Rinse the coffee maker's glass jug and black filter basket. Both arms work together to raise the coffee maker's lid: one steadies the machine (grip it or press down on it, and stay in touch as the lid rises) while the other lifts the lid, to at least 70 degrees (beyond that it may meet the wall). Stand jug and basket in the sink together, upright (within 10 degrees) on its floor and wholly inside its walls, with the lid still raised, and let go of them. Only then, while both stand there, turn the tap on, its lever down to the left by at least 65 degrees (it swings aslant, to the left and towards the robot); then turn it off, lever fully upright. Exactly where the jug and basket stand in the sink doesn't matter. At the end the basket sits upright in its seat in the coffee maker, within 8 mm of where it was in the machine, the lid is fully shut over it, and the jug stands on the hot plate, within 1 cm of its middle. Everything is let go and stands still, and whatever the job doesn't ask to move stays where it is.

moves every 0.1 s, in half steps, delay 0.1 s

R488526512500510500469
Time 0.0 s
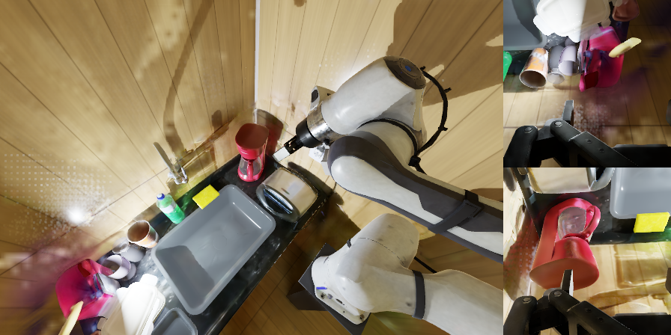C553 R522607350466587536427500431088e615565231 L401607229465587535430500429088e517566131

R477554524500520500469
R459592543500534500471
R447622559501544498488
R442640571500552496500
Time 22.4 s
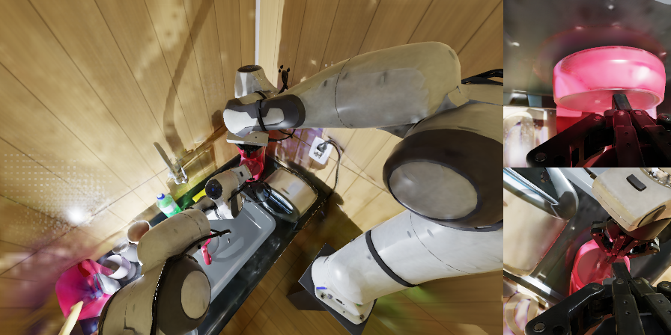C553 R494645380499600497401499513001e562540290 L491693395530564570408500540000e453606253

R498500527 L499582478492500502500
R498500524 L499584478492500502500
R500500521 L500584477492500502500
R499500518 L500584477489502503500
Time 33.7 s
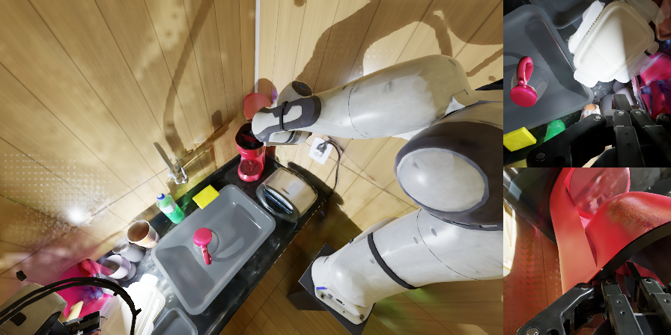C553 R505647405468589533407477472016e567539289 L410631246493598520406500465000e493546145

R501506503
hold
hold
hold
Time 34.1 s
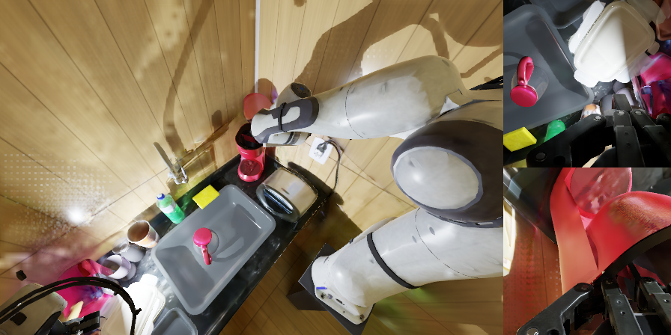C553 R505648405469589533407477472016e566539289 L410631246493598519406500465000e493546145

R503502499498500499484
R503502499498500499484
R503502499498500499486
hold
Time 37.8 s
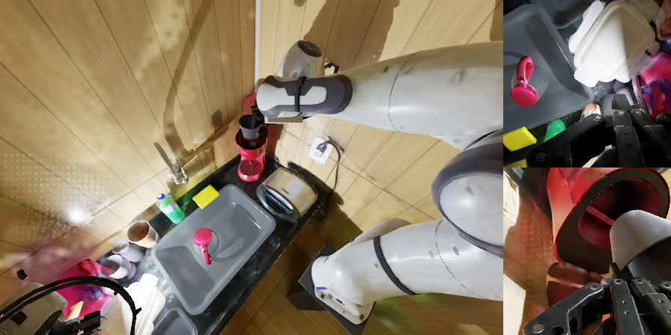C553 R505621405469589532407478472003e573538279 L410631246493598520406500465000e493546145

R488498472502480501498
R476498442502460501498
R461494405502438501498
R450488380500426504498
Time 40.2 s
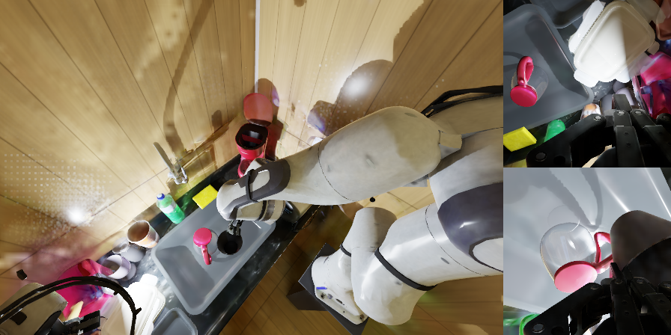C553 R474683308462588472512475404003e559540282 L410631246493598520406500465000e493546145

R477648516
R480652518506500497498
R481632521506500497498
R482610522506500497498
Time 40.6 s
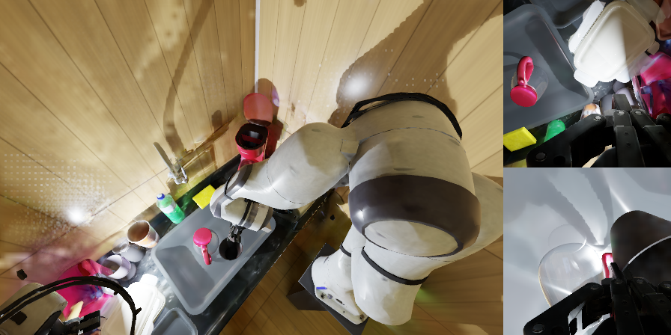C553 R473704308463588472514475404003e539547289 L410631246493598519406500465000e493546145

R485590521
R485576521
R489554519
R490536517
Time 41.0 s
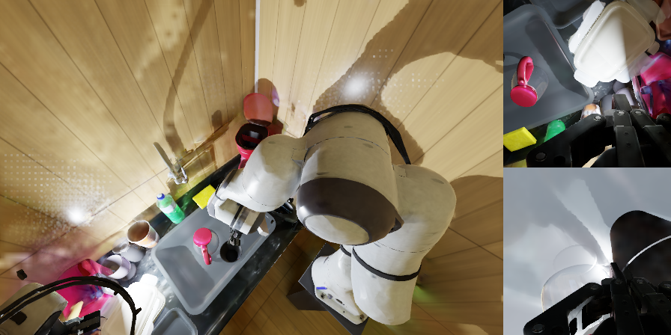C553 R472713308463589472514475404003e530552292 L410631246493598519406500465000e493546145

R493524517
R493516517
R494514515
R496514514
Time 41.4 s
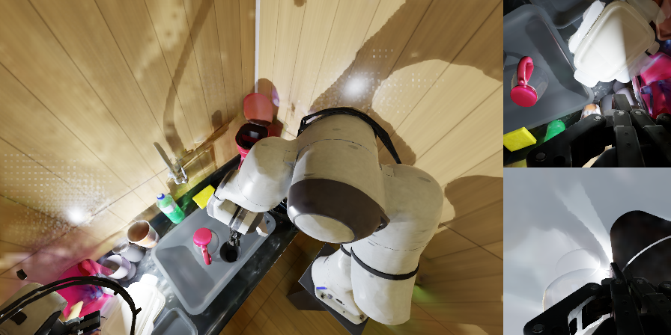C553 R472713309463589472513476404003e528554293 L410631246493598519406500465000e493546145

R497514512
R499514509
R499510506
R499506502
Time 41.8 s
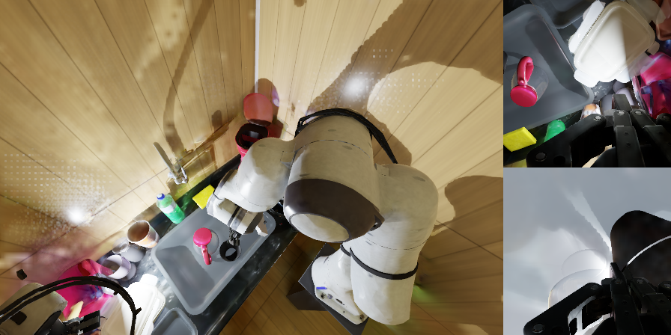C553 R471715310463589474513477403003e527555293 L410631246493598519406500465000e493546145

hold
hold
R504498498
R504498498
R504498498500500500533
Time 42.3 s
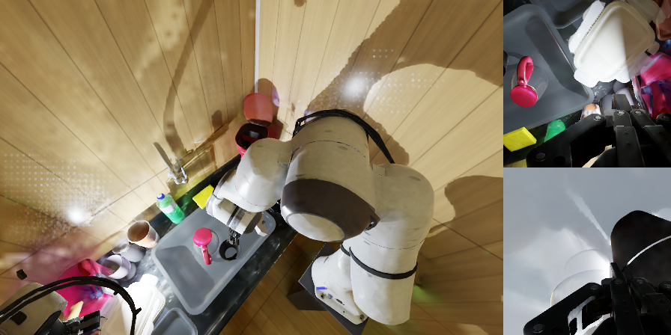C553 R471715311463589474513478403003e526555294 L410631246493598519406500465000e493546145

R504498498500500500533
R504498498500500500532
R504498498500500500518
R503498499500500500505
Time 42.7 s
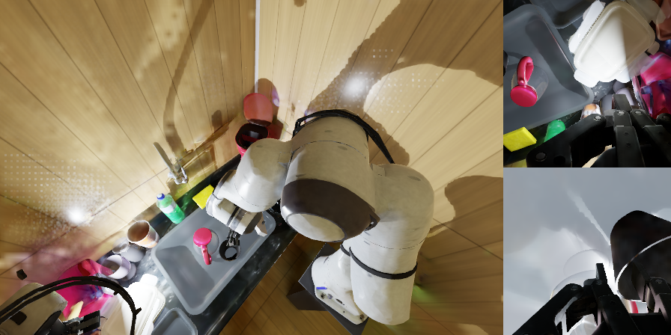C553 R471715311463589474513478403036e526555294 L410631246493598519406500465000e493546145

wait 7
R500480504
R499462509
R499434509
R499410509
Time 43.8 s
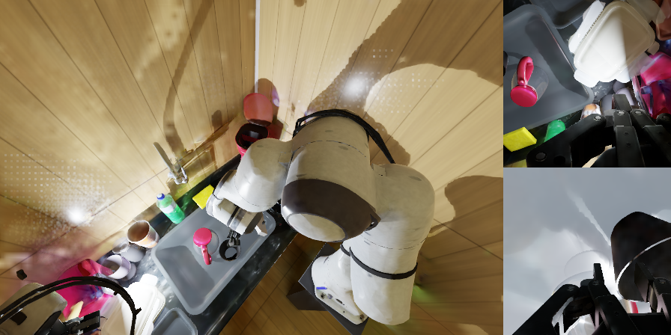C553 R471713312463590475514478403036e530553293 L410631246493598519406500465000e493546145

R502378524502504501500
R506356541509508501500
R510340559513510501500
R512334570518512501500
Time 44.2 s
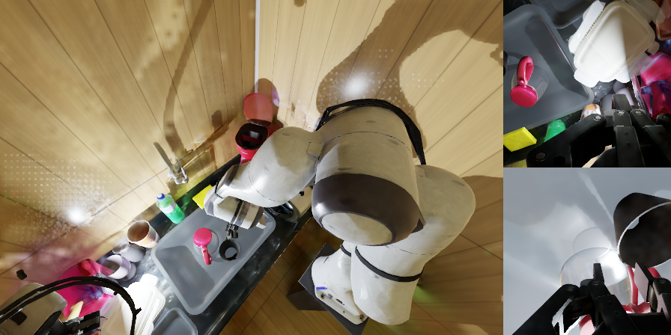C553 R470699318464591479512482402036e540547289 L410631246493598519406500465000e493546145

R512332574519514504500
R511336576519514504500
R499340573517514507500
R487344574515512511500
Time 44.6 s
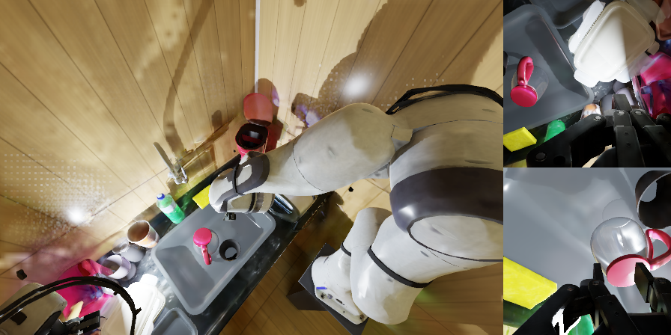C553 R469675331461592492506494400036e558540284 L410631246493598519406500465000e493546145

R466350566509510519511
R450354561505508524511
R426360559502506529509
R408364558499504534500
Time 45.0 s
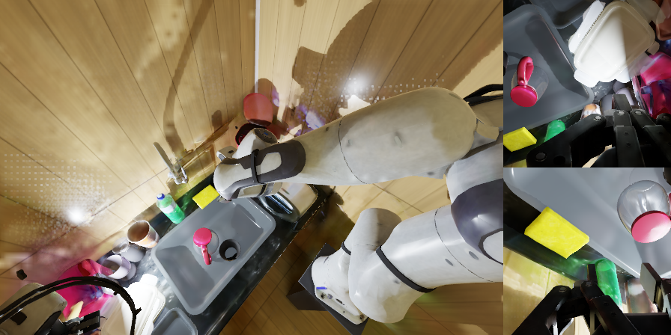C553 R463654342450587500502501400047e569538280 L410631246493598519406500465000e493546145

R396370555496502539500
R387374550496500542500
R399396543496498535500
R412418536497498529500
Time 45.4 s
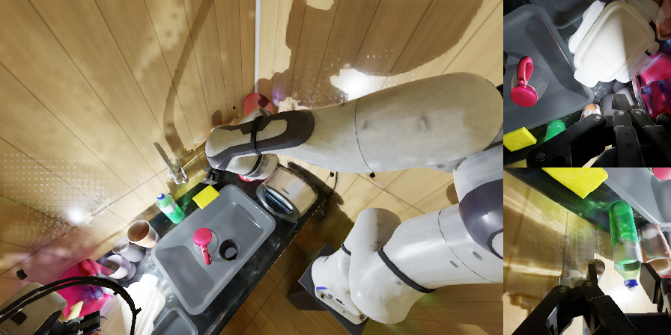C553 R450635349433574502499501400046e571538280 L410631246493598519406500465000e493546145

R436456525495498516500
R455482518496498507500
R470498512
R474500508
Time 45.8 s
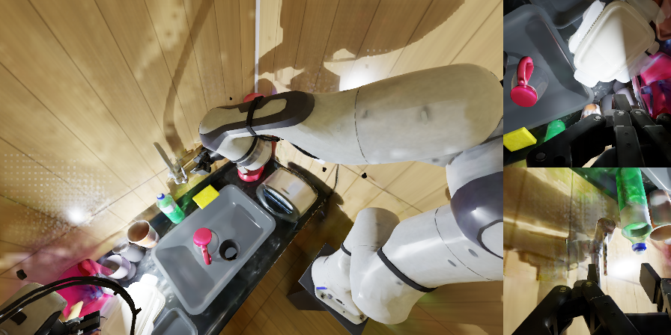C553 R445629352429570502499501400046e569538281 L410631246493598519406500465000e493546145

R478500506
R478498506
R481498505
R487500506
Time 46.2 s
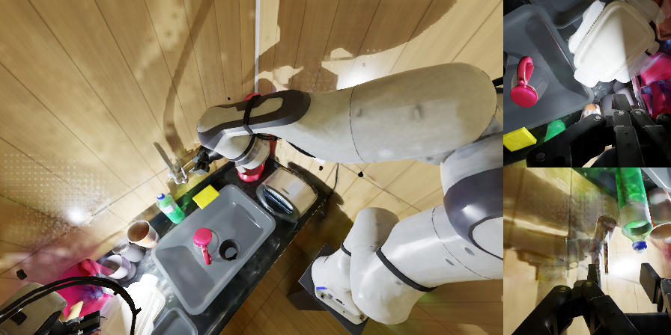C553 R443629352428570500500500400046e568538282 L410631246493598519406500465000e493546145

R494502503
hold
hold
R504498498
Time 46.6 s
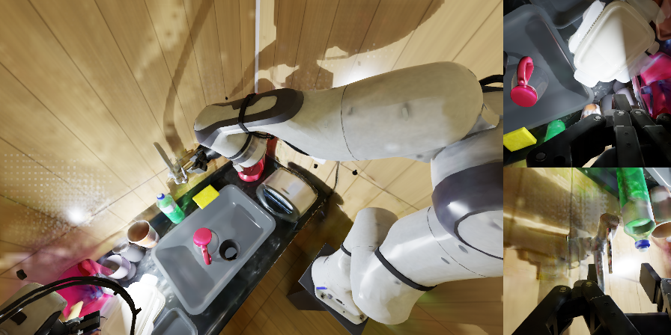C553 R441630353428570500500500400046e566539283 L410631246493598519406500465000e493546145

R504496498
R504496498
R504496498
R504496498
R504496498
R504496498
R504498498
R504496498
R504498498
R504498498
R504498498
R504498498
R504498498
R504498498
R504500498
R504502498
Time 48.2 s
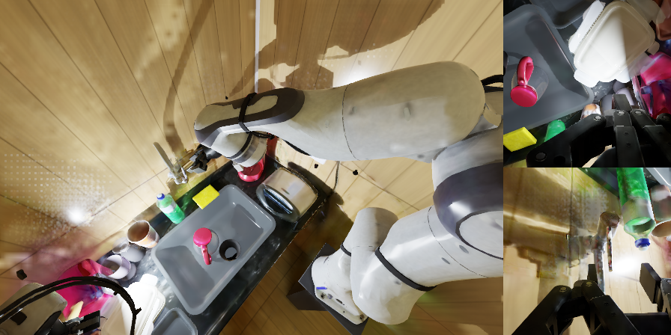C553 R441629353428569500500500400046e567538283 L410631246493598519406500465000e493546145

R504504498
R504504498
hold
hold
hold
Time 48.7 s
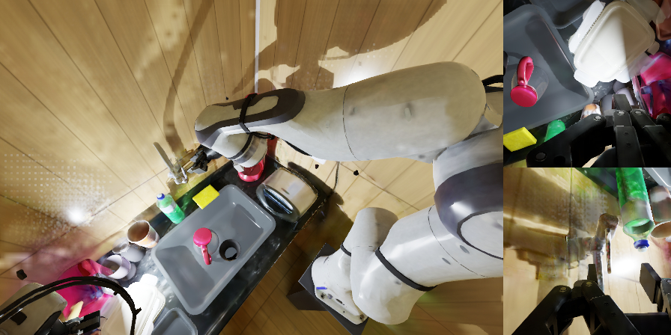C553 R442629352428569500500499400046e566538283 L410631246493598519406500465000e493546145

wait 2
R488510500
R477520500
R465530500
R454540503
R445548507
R439552513
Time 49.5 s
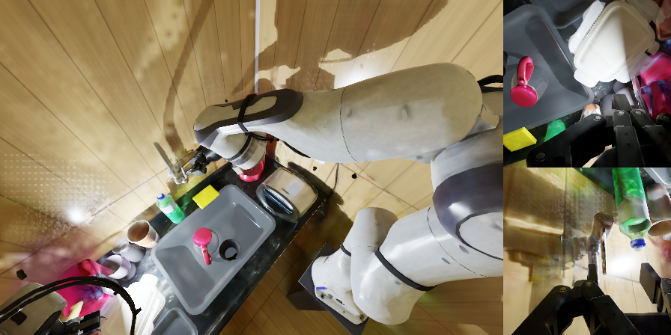C553 R439632350427569498501498400046e564539283 L410631246493598519406500465000e493546145

R433550519
R433550523505502499500
R444540525505502499500
R456530523506504497500
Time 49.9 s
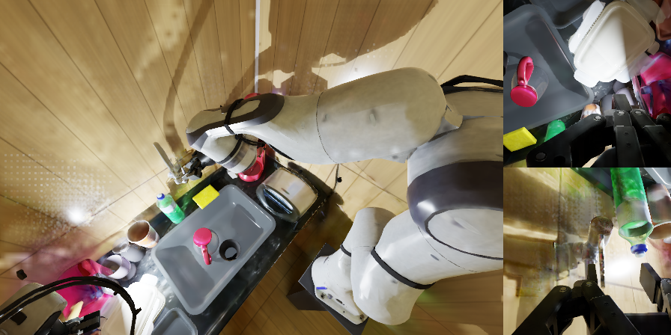C553 R435636350427568497502498400046e559540285 L410631246493598519406500465000e493546145

R466520522505504496500
R470514520504504498500
R474512517
R474514517
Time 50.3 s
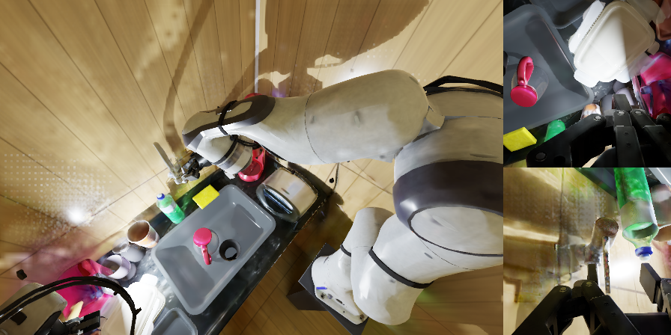C553 R433637351427569498501499400046e556540286 L410631246493598519406500465000e493546145

R478516515
R482514510
R489510507
R495502504
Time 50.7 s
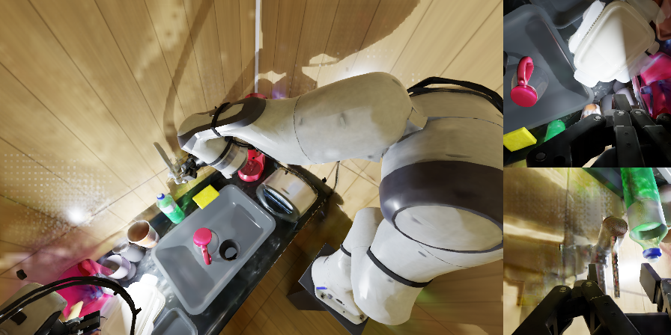C553 R430640353428570500500500400046e553541287 L410631246493598519406500465000e493546145

R500496500
R504492498
R505494496
R506494497
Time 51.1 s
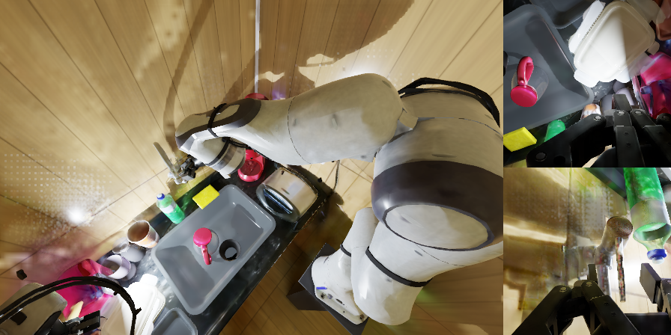C553 R430640353428570500500500400046e552542287 L410631246493598519406500465000e493546145

R506494497
R506494497
R506494497
R506494497
R506494497
R507496495
R507498495
R507502495
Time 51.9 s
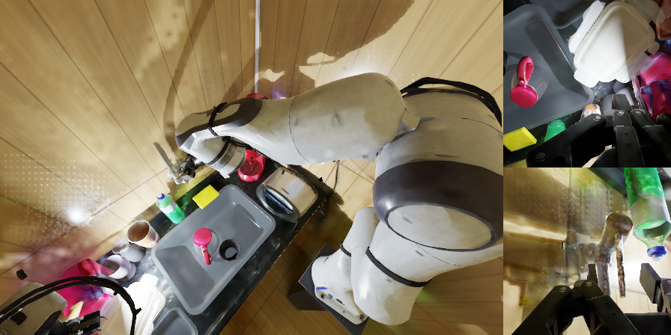C553 R430638353428569500500500400046e552541287 L410631246493598519406500465000e493546145

R507504495
R505504496
R504502498
hold
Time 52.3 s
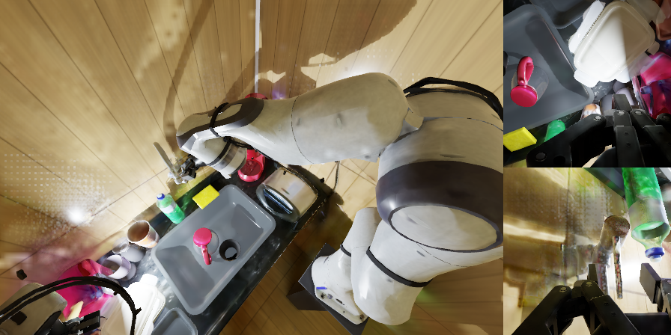C553 R430639353428570500500500400046e553541287 L410631246493598519406500465000e493546145

R498500487512490500480
R497502477521480500480
R496506467531470499481
R495508460535468500500
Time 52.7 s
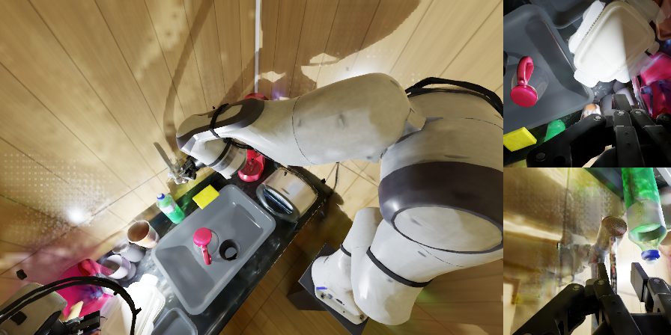C553 R430639350428570499507506400026e553541286 L410631246493598519406500465000e493546145

R495512460537466501500
R495516458537464501500
R495522458537464501500
R494526459537464501500
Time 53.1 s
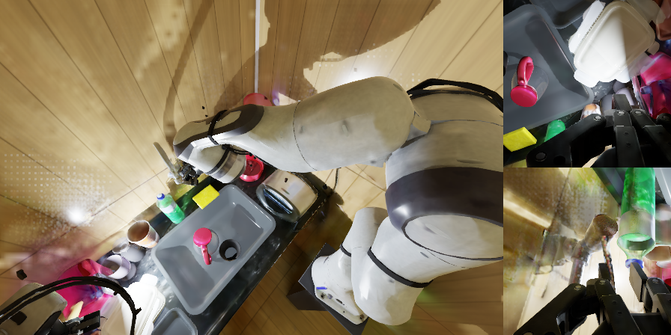C553 R430641345428570500523524406026e554541285 L410631246493598519406500465000e493546145

R493532461537464501500
R494534466535466500500
R494530475529474498500
R494530483524478498500
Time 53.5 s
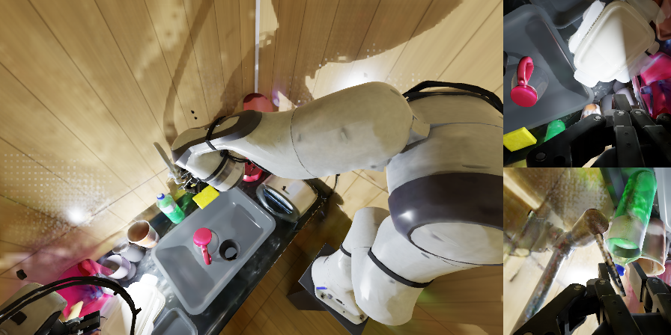C553 R430643341427569500538539416026e554541284 L410631246493598519406500465000e493546145

R492532486520482498500
R491534488520482498500
R491532492515486497500
R490536494514488496500
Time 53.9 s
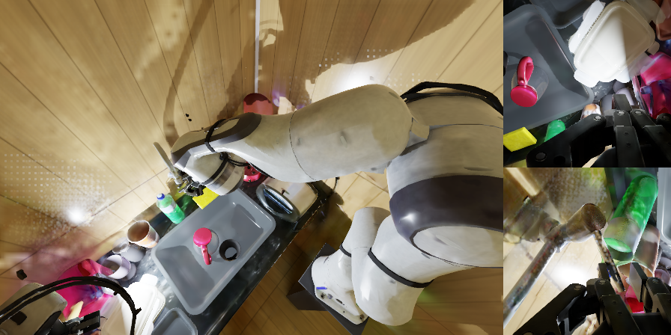C553 R430645339427568500544546423026e553541284 L410631246493598519406500465000e493546145

R490540494515486497500
R490542494516486496500
R489540496514488496500
R489534498509494496500
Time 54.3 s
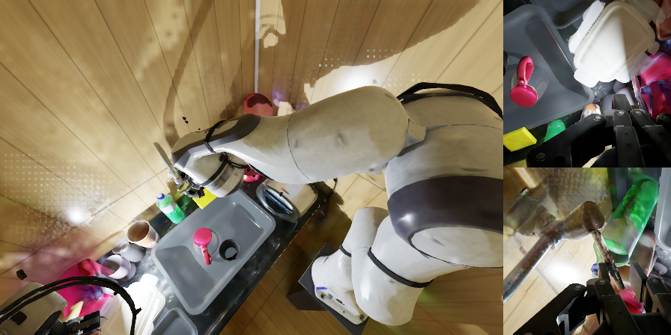C553 R430647337427568499549551429026e553541284 L410631246493598519406500465000e493546145

R490530501506496497500
R489528503505498496500
R489526503505498496500
R489526503505498496500
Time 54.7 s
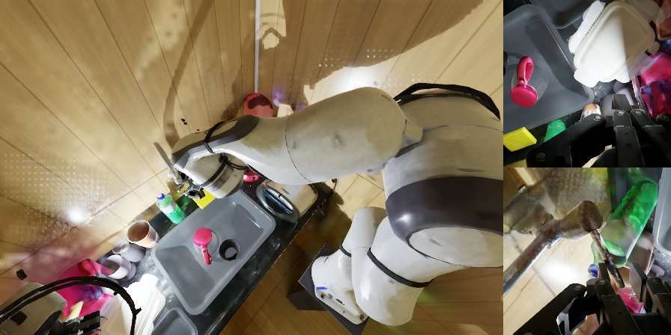C553 R430647337427568499549552430026e552541284 L410631246493598519406500465000e493546145

R490524506
R490518506
R491514507
R495512504
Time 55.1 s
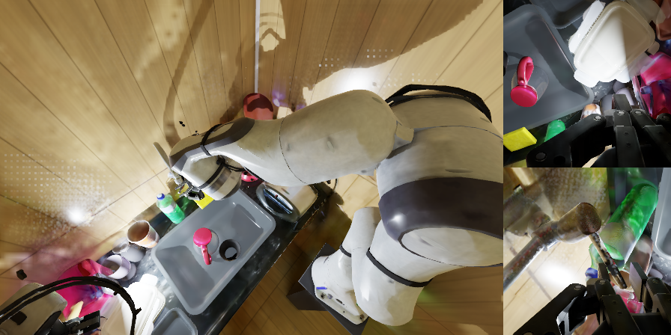C553 R429649337428569500550552431026e550542285 L410631246493598519406500465000e493546145

R498508503
R500506504
R501506503
R501506503
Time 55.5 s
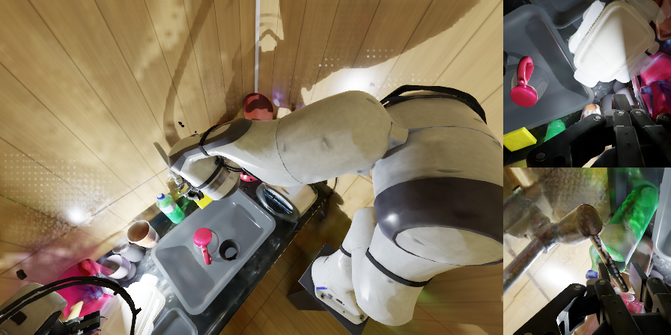C553 R428650337428569500550552431026e550542285 L410631246493598519406500465000e493546145

R502492508489510498500
R505480512478520499500
R505470519469530498500
R506460525466532499500
R510452531465534500500
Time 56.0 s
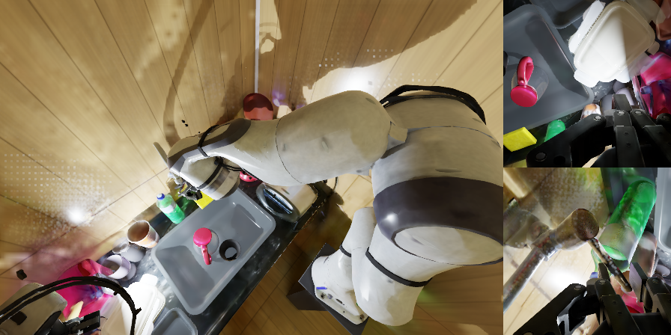C553 R428649338429571500542541419027e550542285 L410631246493598519406500465000e493546145

R510444538464536502500
R511442548460540505500
R513440556460542505500
R514446566461542503500
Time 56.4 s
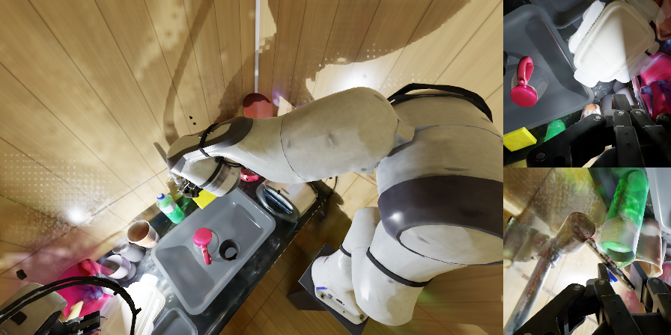C553 R428645339429570499529527408027e551541285 L410631246493598519406500465000e493546145

R516452572462542501500
R515460569464538502500
R510464554466532503500
R501466542470526503500
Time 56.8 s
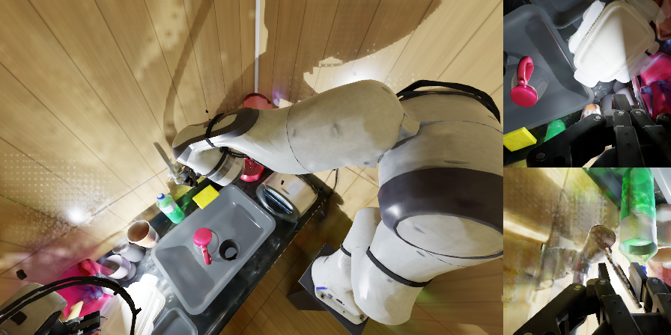C553 R431643349429570502508511401026e552541286 L410631246493598519406500465000e493546145

R496470535475520504500
R494474526480514502500
R493476524486508501500
R495478525490506501500
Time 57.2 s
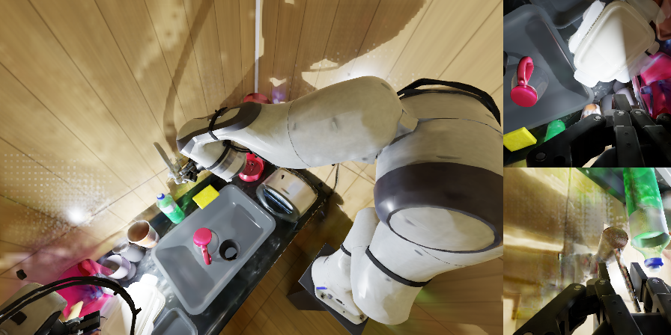C553 R431642353429570502498501400026e552542287 L410631246493598519406500465000e493546145

R494478522492504502500
R494478522492502502500
R496478523492502502500
R495478520492502502500
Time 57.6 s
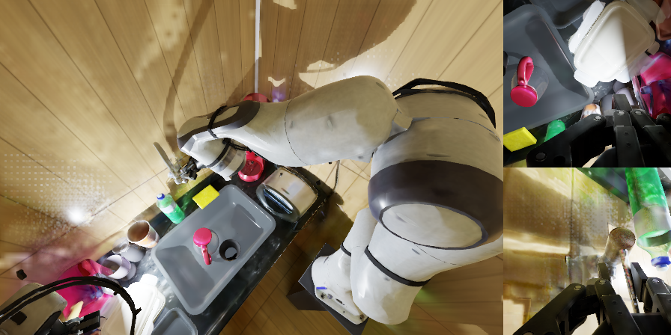C553 R431642355429570501496498400026e551542288 L410631246493598519406500465000e493546145

R496478519
R496478514
R496476511
R496476511
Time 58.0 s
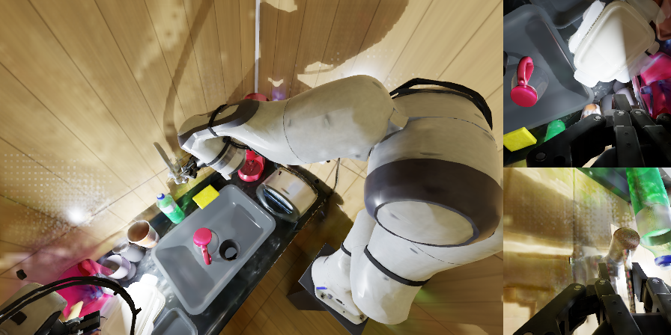C553 R431643355429570501496497400026e551542288 L410631246493598519406500465000e493546145

R496476511
R497476512
R498480511
R498482511
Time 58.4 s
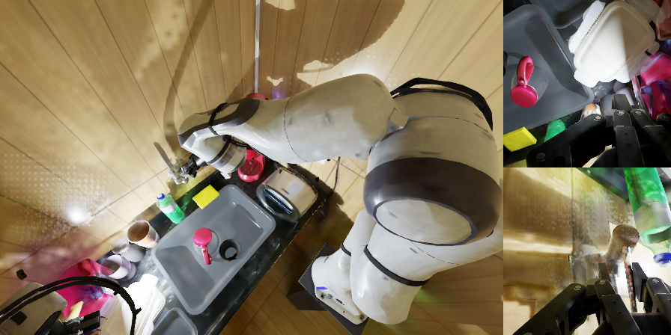C553 R430642355429570499496496400026e551542288 L410631246493598519406500465000e493546145

R498482511
R498482511
R500484512
R500484512
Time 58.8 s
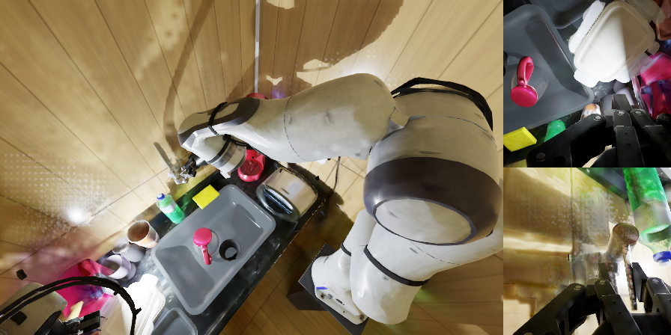C553 R430641355429570499497495400026e551542289 L410631246493598519406500465000e493546145

R501486510
R501486510
R504480500503502502510
R509474489503502502510
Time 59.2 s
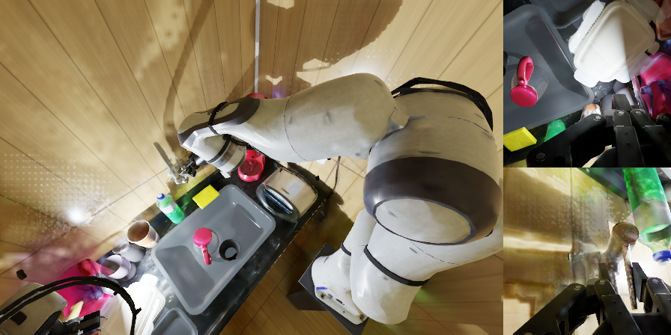C553 R430641356428570499497496400031e551542288 L410631246493598519406500465000e493546145

R530454488503500502509
R553442477
R585436469502498497500
R614438463501498494500
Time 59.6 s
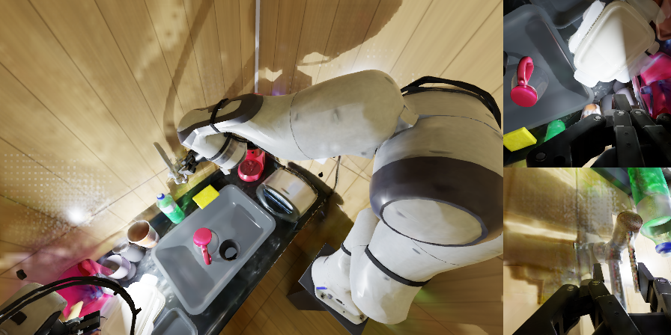C553 R433634357429571501497497400036e557541286 L410631246493598519406500465000e493546145

R635492444501496482500
R645546427500496472500
R641598406498492464500
R632626397498492460500
